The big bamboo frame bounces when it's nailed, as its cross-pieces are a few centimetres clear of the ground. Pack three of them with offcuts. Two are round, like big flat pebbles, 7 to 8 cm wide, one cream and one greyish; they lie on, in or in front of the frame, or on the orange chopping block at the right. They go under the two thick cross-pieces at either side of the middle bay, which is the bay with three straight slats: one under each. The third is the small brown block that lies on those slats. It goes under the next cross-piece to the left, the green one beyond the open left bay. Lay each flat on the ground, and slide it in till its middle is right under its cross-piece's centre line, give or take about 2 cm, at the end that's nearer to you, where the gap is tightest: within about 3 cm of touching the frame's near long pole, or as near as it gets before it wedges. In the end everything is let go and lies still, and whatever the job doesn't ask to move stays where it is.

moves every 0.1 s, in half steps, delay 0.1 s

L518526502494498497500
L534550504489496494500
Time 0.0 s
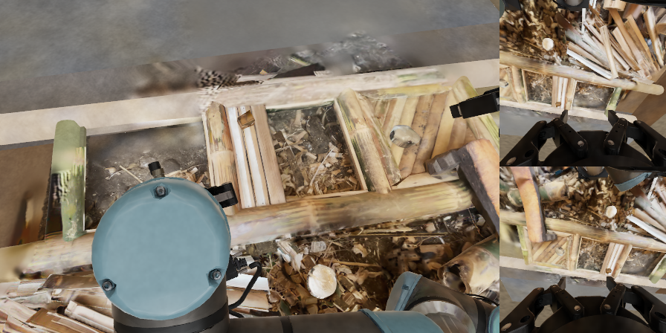C561 R597614350484588546406501466087 L471615303482588544407499464087

L563596506478494488500
L587632509469490482500
L609662511461488479500
L621680513458488476500
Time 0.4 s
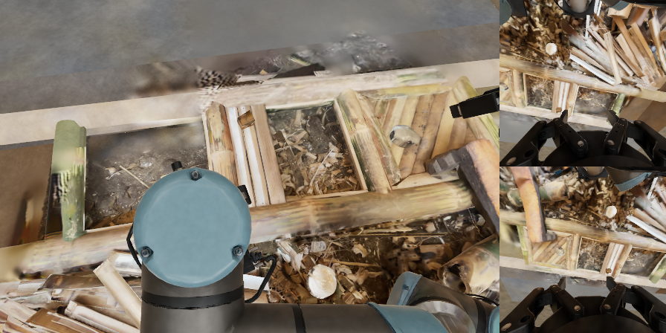C561 R597614350484588546406501466087 L476622303484591538407500462087

L628690512456486476500
L630694510456486476500
L633694510456486476500
L633694510456486476500
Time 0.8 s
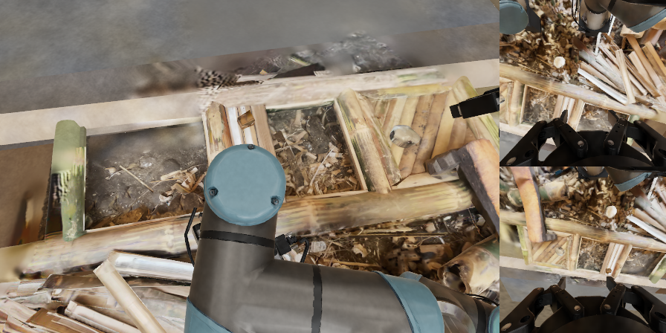C561 R597614350484588546406501466087 L492646305494598519410503456087

L633694510454486474500
L633694510454486474500
L633694510454486474500
L633694510454486474500
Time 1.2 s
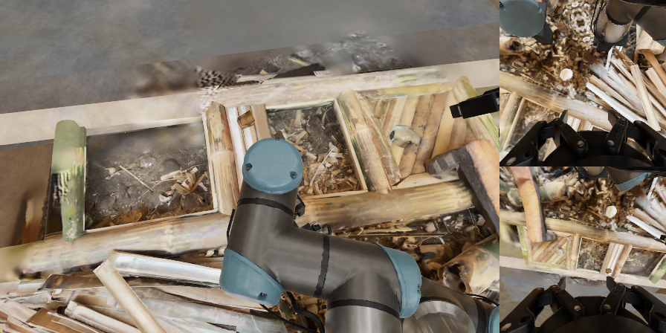C561 R597614350484588546406501466087 L506667307502600503413503451087

L633696510454486474500
L633696510454486474500
L629692506450484473500
L626690503447484470500
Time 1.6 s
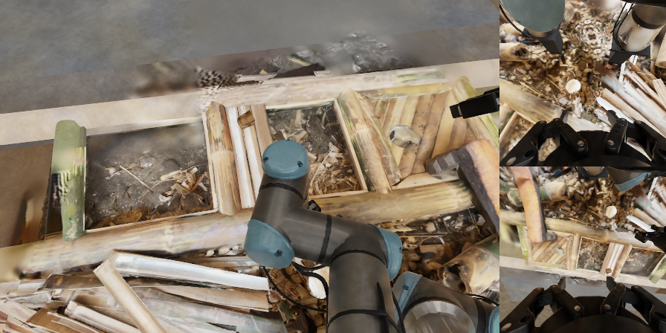C561 R597614350484588546406501466087 L524693309515597482416503445087

L611678495456486476500
L598668493468490480500
L584660485481494488500
L573658478489496494500
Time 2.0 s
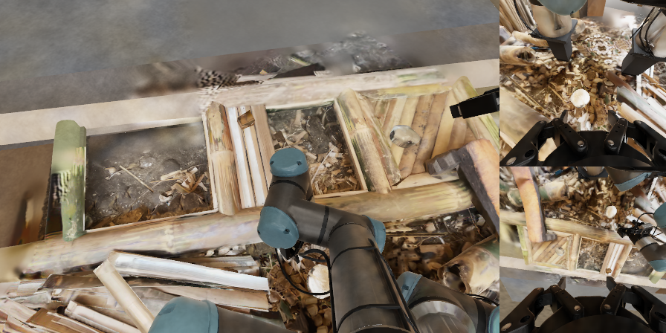C561 R597614350484588546406501466087 L537712309526591466419501441087

L562654467494498497500
L554652461
L542632460
L534614463
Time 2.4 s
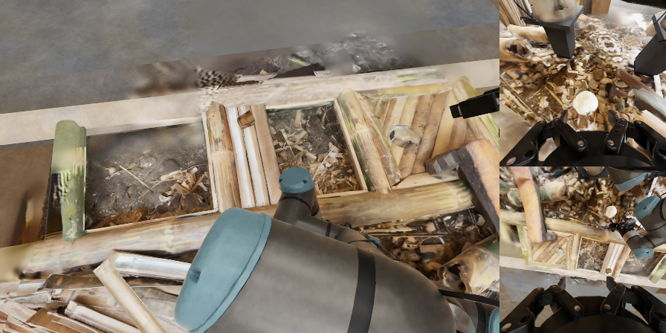C561 R597614350484588546406501466087 L546733306528588463420500440087

L522578474
L513550482
L506528489
L503514494
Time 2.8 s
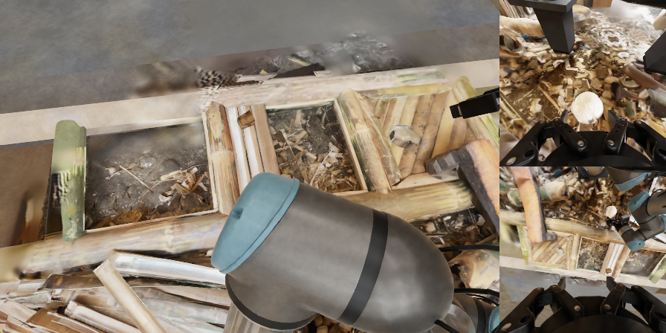C561 R597614350484588546406501466087 L549744303529588463420500439087

L502506496
L501504499
hold
hold
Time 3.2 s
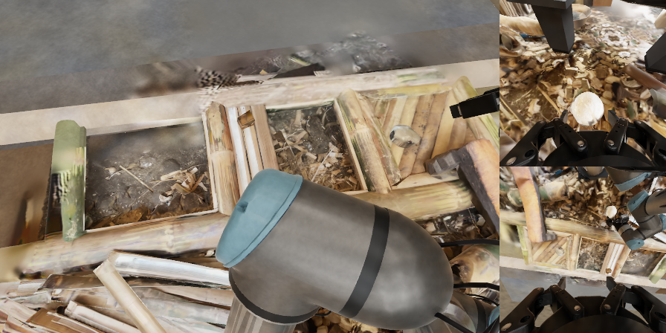C561 R597614350484588546406501466087 L549745302529588463420500439087

hold
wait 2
L501504501496520498500
L504508502492538497500
L506512503487560495500
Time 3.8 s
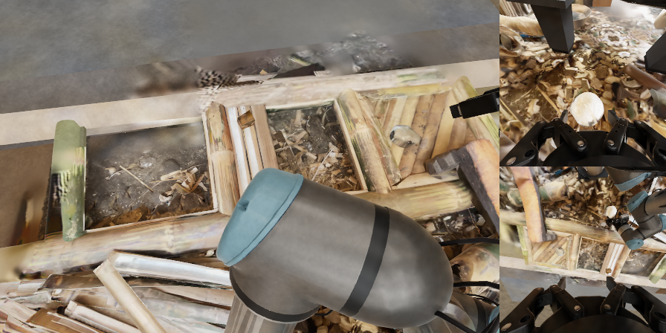C561 R597614350484588546406501466087 L549745302528588462419500441087

L506516503486574494500
L506516503486576494500
L506516503486572494500
L504512502490554495500
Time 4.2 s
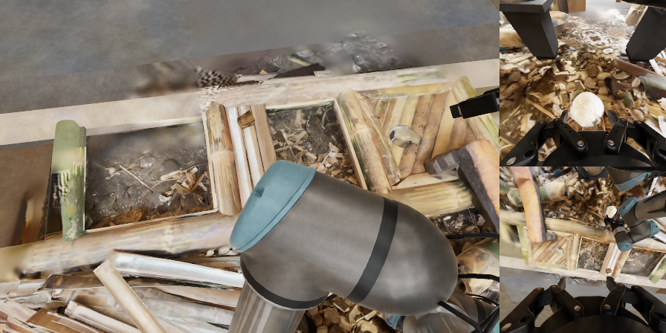C561 R597614350484588546406501466087 L550747302518585451406499465087

L503508503492536497500
L501504501496520498500
L501502501497510500500
hold
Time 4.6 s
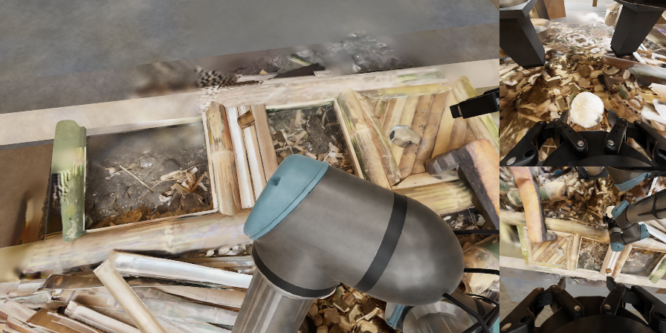C561 R597614350484588546406501466087 L551748302510583445402500482087

hold
hold
hold
hold
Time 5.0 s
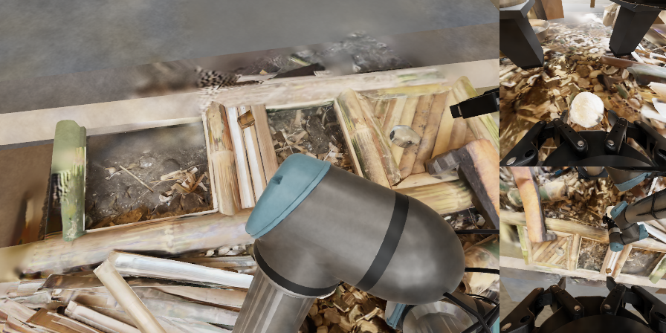C561 R597614350484588546406501466087 L551748302509583445401500484087

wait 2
L499502499
L500504497
L500506497
L500506494
L500506494
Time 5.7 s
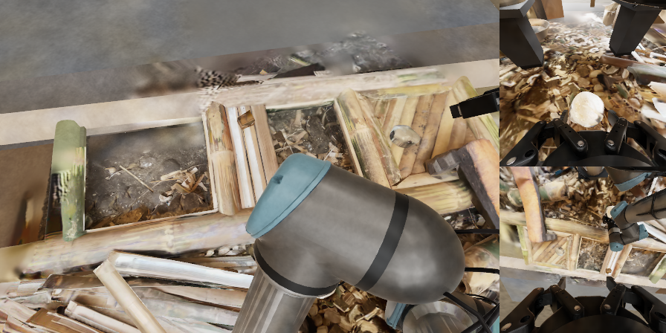C561 R597614350484588546406501466087 L551749303509583445401500484087

L500506494
L500506494
L500508494
L502508493
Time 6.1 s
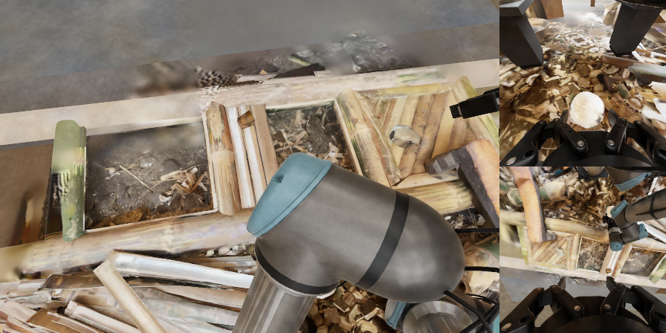C561 R597614350484588546406501466087 L551749302509583445401500484087

L502508493
L502508493
L500506494
L500506494
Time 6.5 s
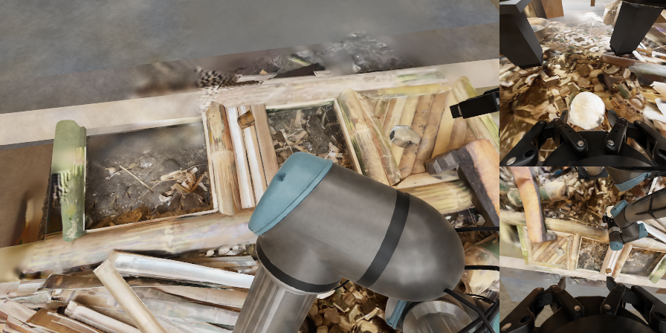C561 R597614350484588546406501466087 L551750302509583445401500484087

L500506494
L502506493
L502506493
L502506493
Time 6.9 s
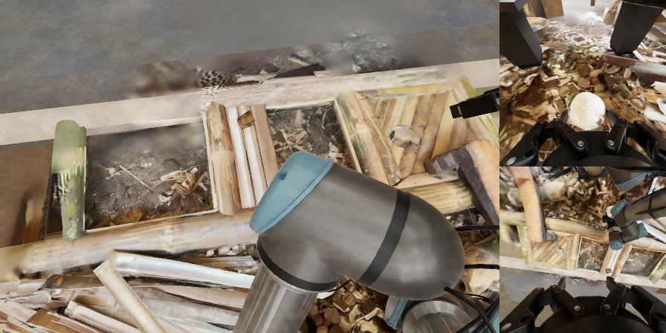C561 R597614350484588546406501466087 L551751301509583445401500484087

L502508493
L500508494
L500508494
L500508494
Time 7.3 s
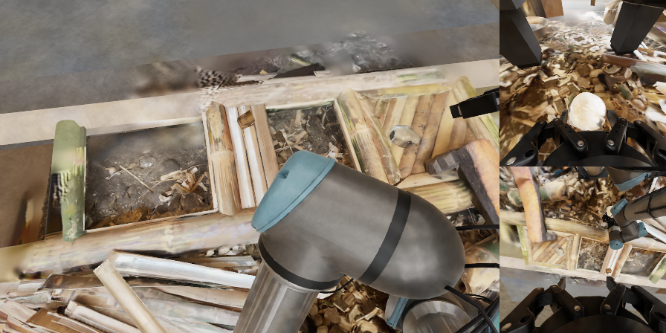C561 R597614350484588546406501466087 L551752300509583445401500484087

L502506493
L502506493
L502506493
L500506494
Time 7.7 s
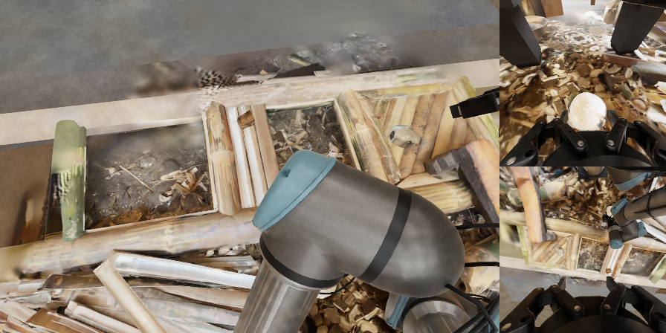C561 R597614350484588546406501466087 L551753300509583445401500484087

L500508494
L500508494
L502508493
L502506493
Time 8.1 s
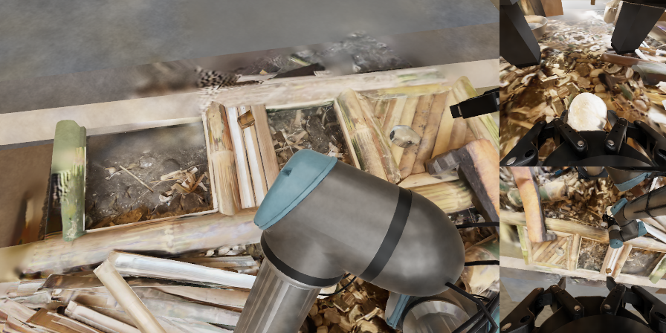C561 R597614350484588546406501466087 L551754299509583445401500484087

L502506493
L502506493
L500508494
L500508494
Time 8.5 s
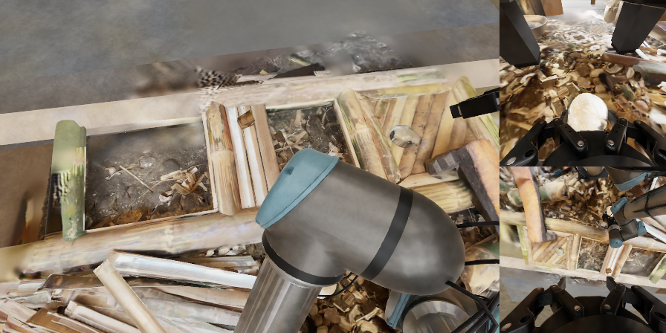C561 R597614350484588546406501466087 L551754299509583445401500484087

L500508494
L502508493
L502506493
L502506493
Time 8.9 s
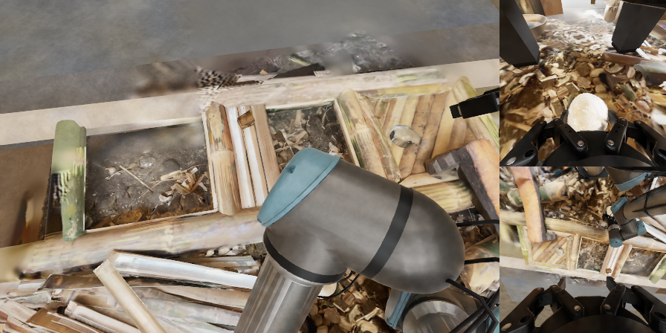C561 R597614350484588546406501466087 L551755298509583445401500484087

L502506493
L500506494
L500506494
L500508494
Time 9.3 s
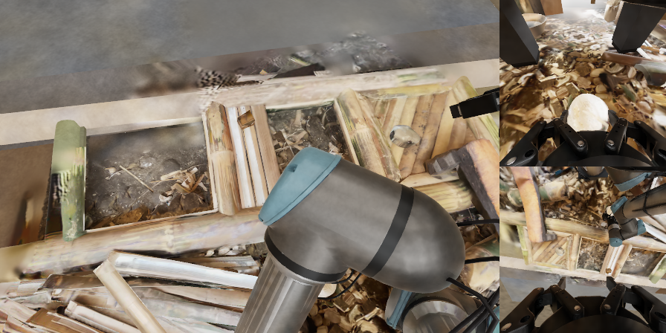C561 R597614350484588546406501466087 L551756298509583445401500484087

L500508494
L502508493
L502508493
L502506493
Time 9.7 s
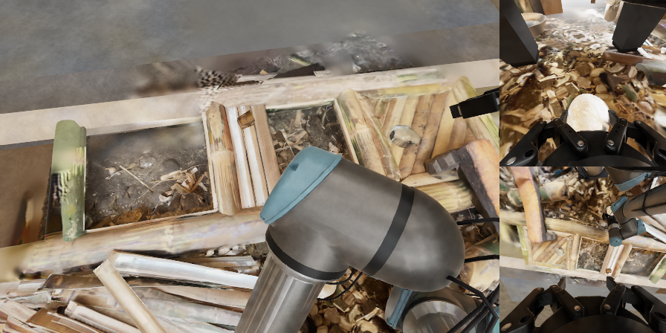C561 R597614350484588546406501466087 L552757297509583445401500484087

L502506493
L502506493
L502506496
L500504497
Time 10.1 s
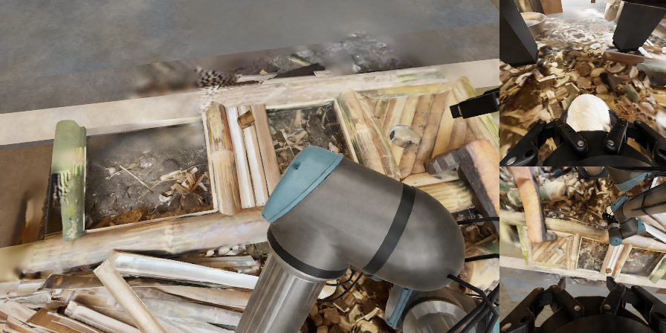C561 R597614350484588546406501466087 L552758297509583445401500484087

L500502497500500500460
L500502497500500500460
L500500497500500500460
hold
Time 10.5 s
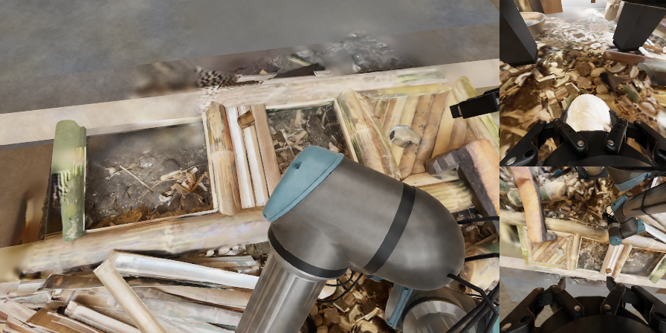C561 R597614350484588546406501466087 L552758296509583445401500484083

L499500499500500500460
L499500499500500500460
L500500500500500500460
hold
